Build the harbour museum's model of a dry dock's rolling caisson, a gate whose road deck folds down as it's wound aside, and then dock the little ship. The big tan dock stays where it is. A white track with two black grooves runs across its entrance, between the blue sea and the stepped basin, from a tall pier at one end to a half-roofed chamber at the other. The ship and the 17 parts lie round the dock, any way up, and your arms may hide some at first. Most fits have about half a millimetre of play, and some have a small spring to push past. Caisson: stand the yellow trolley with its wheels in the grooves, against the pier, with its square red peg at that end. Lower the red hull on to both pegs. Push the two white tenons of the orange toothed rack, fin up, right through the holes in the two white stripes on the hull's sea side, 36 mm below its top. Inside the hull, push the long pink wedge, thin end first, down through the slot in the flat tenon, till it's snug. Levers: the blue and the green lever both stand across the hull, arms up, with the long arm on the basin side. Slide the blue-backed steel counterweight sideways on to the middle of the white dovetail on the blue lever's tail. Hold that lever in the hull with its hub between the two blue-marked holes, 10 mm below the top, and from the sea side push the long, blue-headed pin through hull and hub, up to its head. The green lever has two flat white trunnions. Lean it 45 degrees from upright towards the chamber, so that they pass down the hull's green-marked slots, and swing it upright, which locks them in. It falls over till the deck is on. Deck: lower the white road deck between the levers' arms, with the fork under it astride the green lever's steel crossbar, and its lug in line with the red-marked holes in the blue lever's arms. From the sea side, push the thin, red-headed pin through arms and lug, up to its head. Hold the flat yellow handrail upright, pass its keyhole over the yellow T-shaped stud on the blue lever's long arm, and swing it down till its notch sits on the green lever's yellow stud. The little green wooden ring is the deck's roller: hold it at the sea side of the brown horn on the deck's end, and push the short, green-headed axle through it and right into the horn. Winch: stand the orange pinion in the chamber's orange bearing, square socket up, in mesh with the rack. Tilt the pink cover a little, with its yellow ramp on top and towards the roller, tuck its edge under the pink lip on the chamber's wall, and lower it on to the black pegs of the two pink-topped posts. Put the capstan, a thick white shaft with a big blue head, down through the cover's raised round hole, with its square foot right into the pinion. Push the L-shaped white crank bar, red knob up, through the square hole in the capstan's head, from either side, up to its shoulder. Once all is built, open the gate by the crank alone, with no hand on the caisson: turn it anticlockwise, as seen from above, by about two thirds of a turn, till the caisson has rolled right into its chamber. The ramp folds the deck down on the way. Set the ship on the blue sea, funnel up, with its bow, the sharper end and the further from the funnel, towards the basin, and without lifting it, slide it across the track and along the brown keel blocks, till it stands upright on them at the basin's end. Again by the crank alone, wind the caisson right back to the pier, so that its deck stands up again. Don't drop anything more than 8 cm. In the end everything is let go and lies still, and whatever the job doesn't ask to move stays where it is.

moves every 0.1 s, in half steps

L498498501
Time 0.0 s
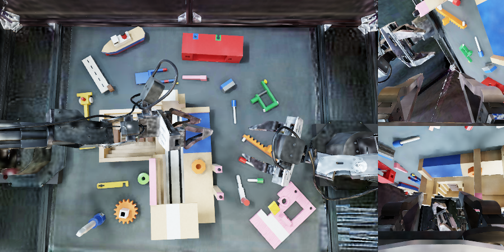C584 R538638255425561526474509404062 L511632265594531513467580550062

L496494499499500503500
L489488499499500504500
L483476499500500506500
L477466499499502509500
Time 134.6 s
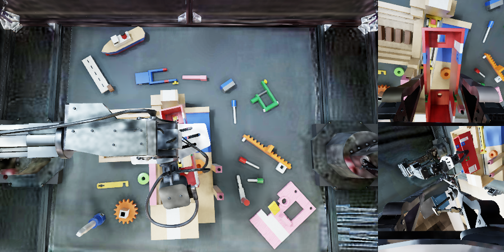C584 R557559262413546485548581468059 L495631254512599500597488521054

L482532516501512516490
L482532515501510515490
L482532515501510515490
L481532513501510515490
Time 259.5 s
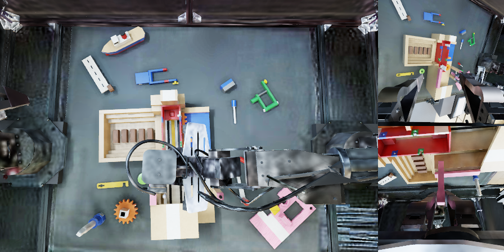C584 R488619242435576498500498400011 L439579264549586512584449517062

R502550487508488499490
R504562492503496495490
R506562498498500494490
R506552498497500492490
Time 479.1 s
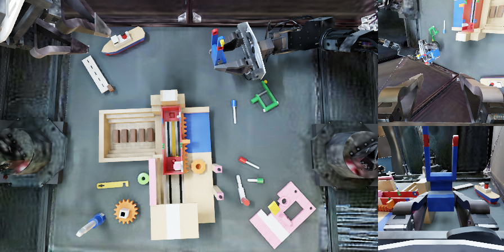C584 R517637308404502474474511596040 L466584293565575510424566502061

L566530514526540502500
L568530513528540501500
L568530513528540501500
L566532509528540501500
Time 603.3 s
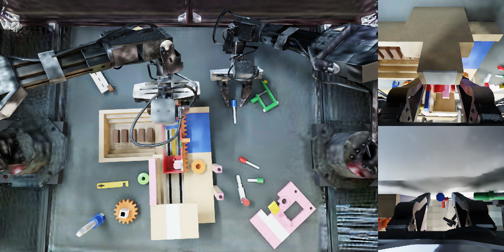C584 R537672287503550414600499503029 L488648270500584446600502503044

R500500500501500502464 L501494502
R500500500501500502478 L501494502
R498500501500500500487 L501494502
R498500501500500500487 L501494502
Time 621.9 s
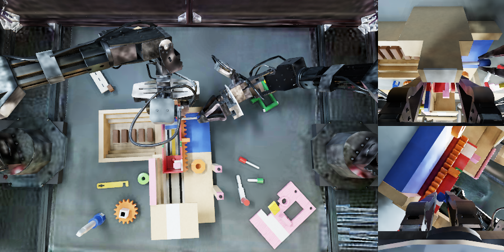C584 R508654273412524459502416446013 L488647270500584446600502503044

R491498499 L502502499
R491498499 L500504500
R491498499 L501504502
R491498499 L501504504
R491498499 L501502504
R491498499 L500502506
R491498499 L501500504
R491498499 L501498504
R491498499 L501496504
R491498499 L503496501
R491498499 L502496499
R491498499 L501498502
R491498499 L501500502
R491498499
R491498499
R491498499
R491498499
R491498499
R491498499
R491498499
R491496499
R493498498
R491498499
R491496499
R491498499
R493498498
R493496498 L502498499
R493496498 L503494501
R493496498 L502496499
R493496498 L501494497499498503490
R493496498 L503496497
R493496498 L503498497
R493496498 L503500495
R493496498 L503502497
R493496498 L501504497
R493496498 L502506499
R493496498 L501506502500500500490
R493496498 L501506504
R493496498 L501504504
R493496498 L502502506
R493496498 L500500506
R494496500 L500498506
R493496498 L502498506
R493496498 L501494504
R496496499 L503494501
L503494501
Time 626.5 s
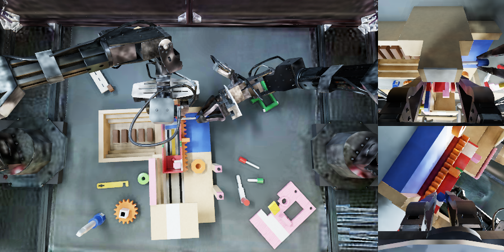C584 R507654273412524460502416446013 L488647270500584446600502503044

L503496501
L503502501
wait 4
R498498501
R496498501
R496498499
R494498500
R494498500
R492498501
R491498499
R491500499
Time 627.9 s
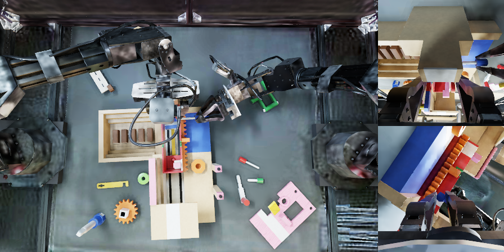C584 R507654273412524459502416446013 L488647270500584446600502503044

R493500498
R494498500
R496500499
hold
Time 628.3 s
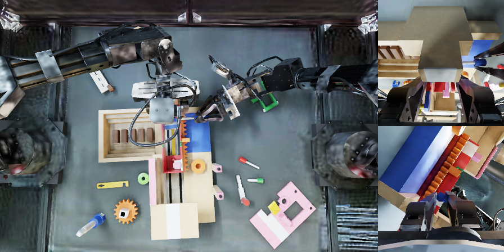C584 R506654273412524460502416446014 L488647270500584446600502503044

hold
hold
L502500499500500500514
L500500500500500500513
L499502498500500500509
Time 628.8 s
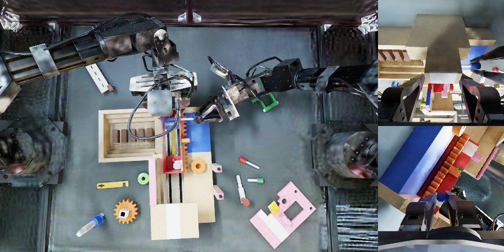C584 R506654273412524459502416446014 L488646274503585447600500507055

R501496502 L501510472497506503500
R501496502 L507510453497510503500
R501496502 L505512452497512503500
R501496502 L507512453497512503500
R501496502 L505512452495512504500
R501496502 L505514452495512504500
L507512451495512504500
L507512451495512504500
L507512451495512504500
L507512451495512504500
L507514451495512504500
L506514449495512504500
L507514451495512504500
L506514449495512504500
L507514451495512504500
L500500500500500500500
hold
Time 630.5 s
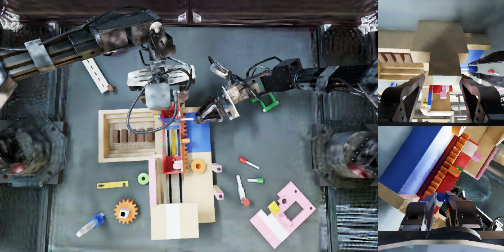C584 R506654272412524459502416446014 L487644279507585449599499511056

L501502491
L506510468497508503500
L508512460497510503500
L509512457497510503500
L509512457495510504500
R498498501 L509512457495510504500
R494498502 L509512457495510504500
R494500500 L509514457495510504500
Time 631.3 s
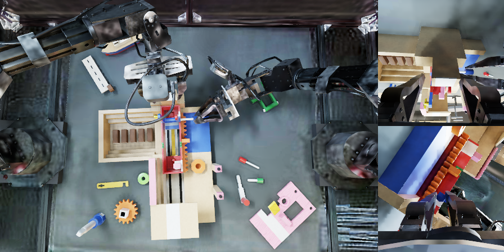C584 R506654272412524459502416446014 L486643282509586450599498514056

R494500500 L509514457495510504500
R492500503 L509514457495510504500
R490500501 L509514457495510504500
R488500502 L508514455495510504500
R488500502 L509514457495510504500
R490500501 L509514457495510504500
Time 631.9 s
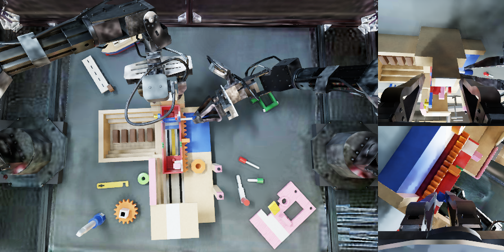C584 R505653273412524459502416446013 L486643282509586450599498514056

R492502501 L508514455495510504500
R494502500 L508514455495510504500
R494502500 L509514457495510504500
R494502502 L509514457495510504500
R494502502 L508514455495510504500
R494502500 L509514457495510504500
R494502502 L509514457495510504500
R496504501 L508514455495510504500
R496504501 L508514455495510504500
R496504501 L509514457495510504500
R497504499 L509514457495510504500
R497504499 L509514457495510504500
R497504499 L509514457495510504500
R497506499 L509514457495510504500
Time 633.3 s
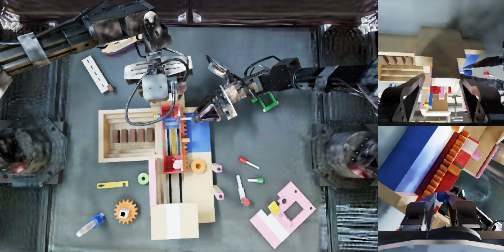C584 R504653273412524459502416445013 L487643281508586449599498513056

R497504499 L506514460497510503500
R498506501 L504512469497508503500
R498504501 L501512483
R498506501 L497510492
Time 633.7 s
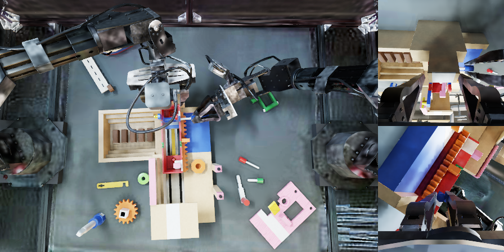C584 R504653273412524459503416445013 L487644278506586449600499510056

R498506501 L497510492
R498506501 L499510492
R498506501 L497510492
R498506501 L497510492
R500506500 L497510492
L497510492
R502504499 L497510492
R503504501 L497508492
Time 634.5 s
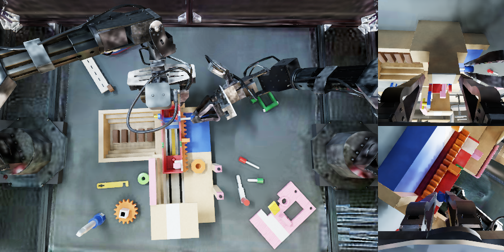C584 R504653273412524459503416445013 L487644278506585448600499510056

L499506492
R502504499 L500504494
R500506500 L498504494
R500504500 L499502496
R500502500
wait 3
L499504496
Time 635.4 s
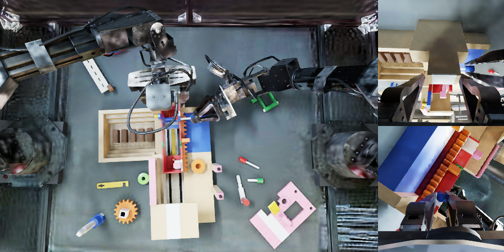C584 R504653273412524460502416446013 L487645277505585448600500509056

hold
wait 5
R497502499
R493502498
R491500499
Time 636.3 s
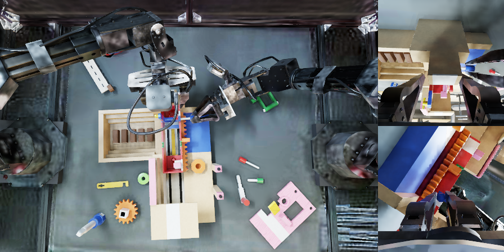C584 R503654273412524460502416446013 L487645277505585448600500509056

R489500499
R487500498
R487498498
R491498499
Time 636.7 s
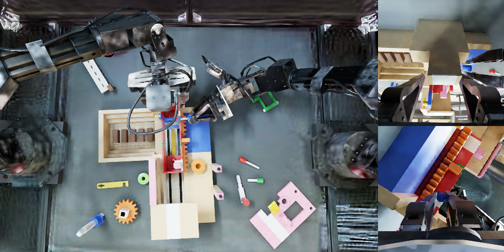C584 R502654273412524460502416446013 L487645277505585448600500509056

R495500497
hold
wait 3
R494498500
R491498499
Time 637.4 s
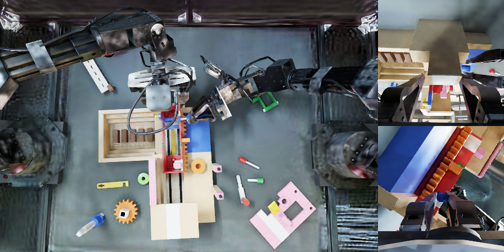C584 R501654273412524460502416446013 L487645277505585448600500509056

R492500501
R492500501
R491500499
R492498501
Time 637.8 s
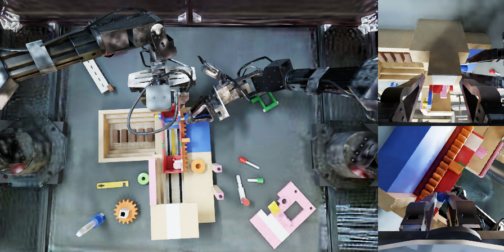C584 R499654273412524460502416446013 L487645277505585448600500509056

R494498500
hold
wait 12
R497500499
R496500501
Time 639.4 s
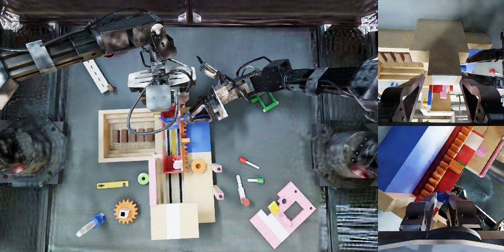C584 R498654272412524460502416446013 L487645277505585448600500509056

R496498499
R496500501
R496500501
R494500502
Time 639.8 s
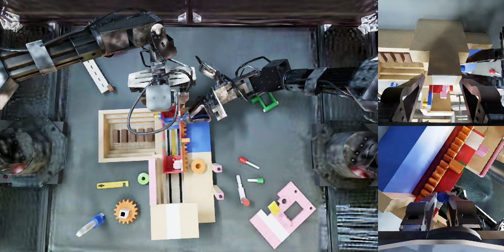C584 R498654272412524459502416446013 L487645277505585448600500509056

R494500502
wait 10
R496498499
R496500501
R496498499
R494498500
R494498500
R494500500
R494500500
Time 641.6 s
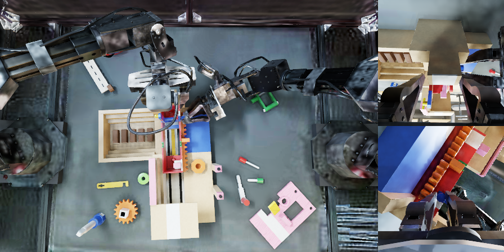C584 R497654272412524459502416446014 L487645277505585448600500509056

R494500500
R496500499
R496498499
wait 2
R496500499
R494498500
R494498500
R494500500
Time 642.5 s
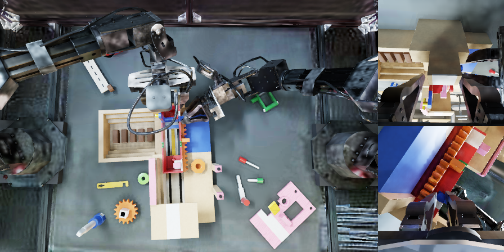C584 R496654272412524459502416446014 L487645277505585448600500509056

R494500500
R494500500
R494500500
R494500500
R494498500
R494500500
R494500500
R494498500
R496498499
R496500499
R494498500
R494498500
R496500499
R494498500
R496498499
R494498500
R497498499500500500514
R500500500500500500507
hold
R506506498
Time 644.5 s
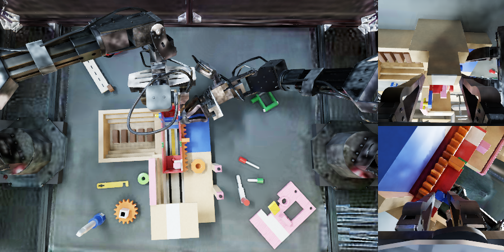C584 R496653273411523460502416446020 L487645277505585448600500509056

R506506498
R508508497
R506506498
R508508497
R508508497
R508508497
R508506497
R508506497
R506506498
R506504498
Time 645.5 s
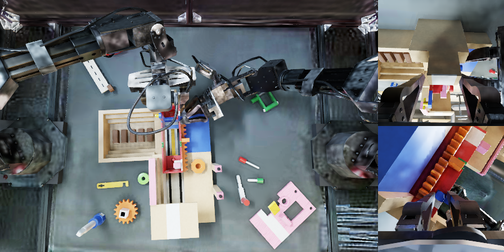C584 R496653272412524460502416446020 L487645277505585448600500509056

R506506498
R504504501
R504504499
R504504501
R504504501
R504504501
R504504499
R504504499
R504502499
R504502499
hold
R504504499
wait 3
R502500499500500500512 L500484500
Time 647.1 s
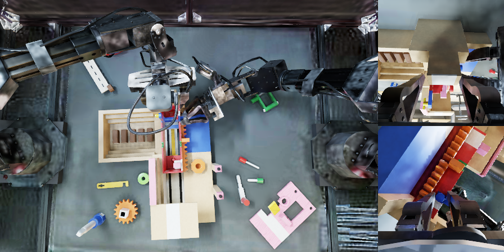C584 R496654272412524459502416446023 L487645277505585448600500509056

R500500500500500500512 L500468500
R501500502500500500507 L503454503
L506444504
L506440504
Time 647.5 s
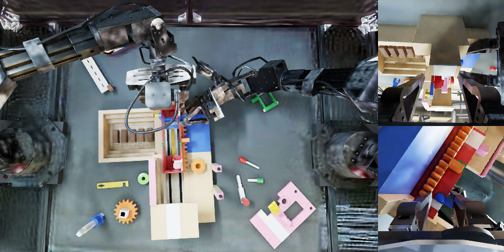C584 R496654272412524459502416446031 L487641276503585447600502509056

L503436503
L497440511505496496500
L493444517507494496500
L475456538512488498500
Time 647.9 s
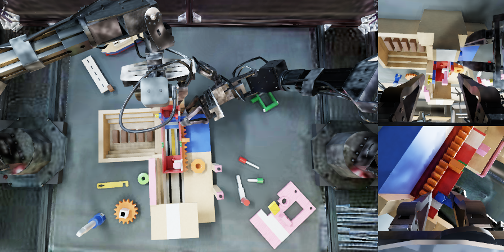C584 R496654272412524459502416446031 L486633277504585448600502510056

L456466559517482501500
L463476553515484501500
L456484553516482503500
L448488551518480502500
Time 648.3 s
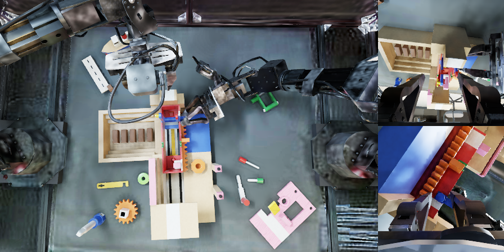C584 R496654272412524459502416446031 L479630285507590456598502519056

L436486561520476504500
R506498504 L431494565521476506500
R515496508 L430502561521476506500
R520494510 L429508558521476506500
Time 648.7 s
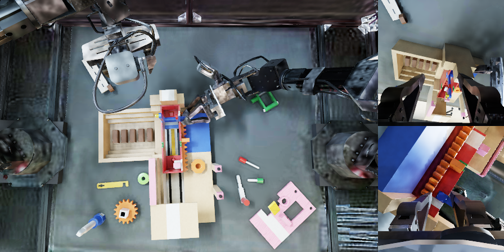C584 R497654273412524459502416446031 L470630294508594466595503530056

R516492505 L453504541514484504500
R513488508498502501500 L453516537514486504500
R516486509 L445530537515486506500
R518486515496502499500 L436534543516482505500
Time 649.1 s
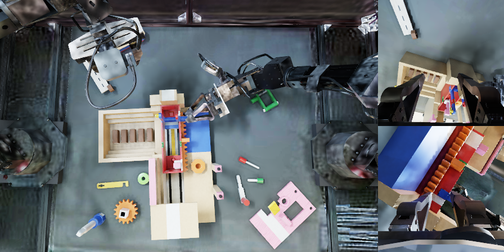C584 R500654274412524459501415447031 L461634300508596474592502539056

R512486511 L452522533511486503500
R508488506495498497500 L455530528511488503500
R507488502492496496500 L449542525512488504500
R508486504490496495500 L440552529515488506500
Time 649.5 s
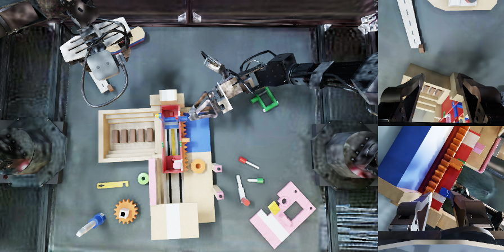C584 R502654275413525457498412452031 L452641305508598482589501546056

R503486508495498497500 L457534523509492503500
R502482499498492494500 L456536519509492503500
R503480489497488492500 L448544515512492504500
R502478487499486492500 L442546517512494504500
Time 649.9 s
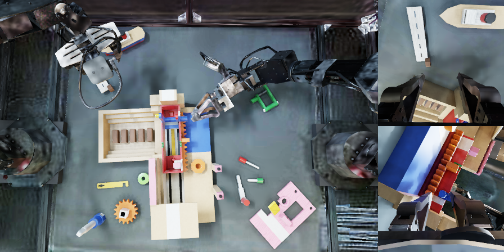C584 R504653274417528452495410456031 L444649308506599488586501551056

R507482483499482485500 L438548517513494506500
R512482479501480478500 L432552512513494506500
R508482485504484486500 L451538510510496505500
R511484490506484481500 L455534505509498503500
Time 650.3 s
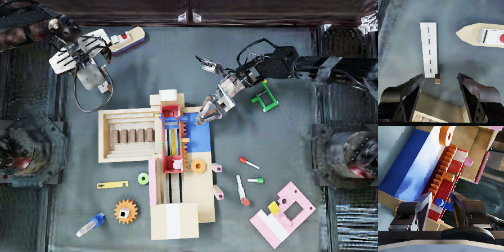C584 R507653271426537443488410458031 L435657309504600494585500553056

R517488488508482472500 L453536503509498503500
R523488492509484465500 L454538503508498504500
R527492491511484465500 L463536502505498503500
R526496496511488463500 L475530502
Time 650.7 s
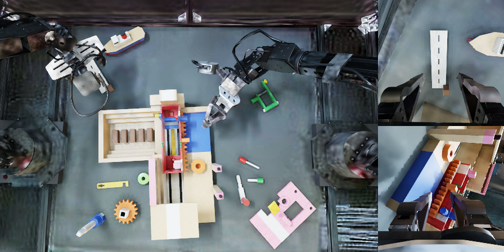C584 R513653269442553438471416455031 L429662309503600498584498555056

R525498498513492462500 L486524503
R525500500510496461500 L492516501
R525502500510498461500 L490512501
R524504502511500463500 L490508501
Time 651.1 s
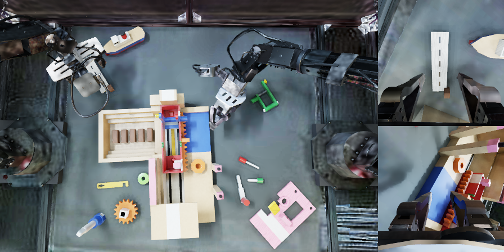C584 R519655269458567439452426453031 L429664309504600499584498555056

R524504502511502463500 L491508503
R522504503511504463500 L492508503
R523504505511506463500 L492508503
R521504506513508464500 L492508503
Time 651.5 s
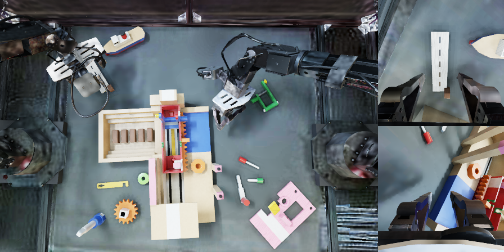C584 R525658269476578442433444452031 L429664309503600499584498555056

R519504506514510466500 L492506503
R508498506510506480500 L491506503
R504498507511506482500 L491506503
R505498509511508482500 L491506503
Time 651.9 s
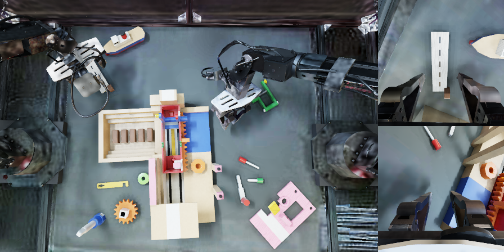C584 R530661270490585448419462455031 L429664309503600499584498555056

R506498506511506482500 L491506503
R499496504509504489500 L492506503
R498496507509504490500 L494506500
R500500506509506489500 L496504499
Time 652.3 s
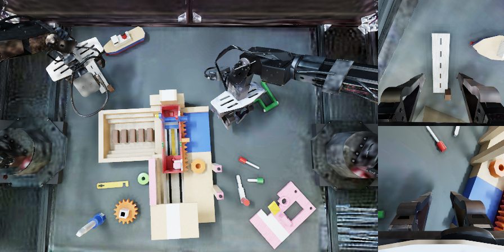C584 R532661270496587451415471456031 L428664309503600499584498555056

R503500508510508486500 L496504499
R503500508510508486500 L496504499
R497498505508504491500 L498504501
R491496505 L497504499
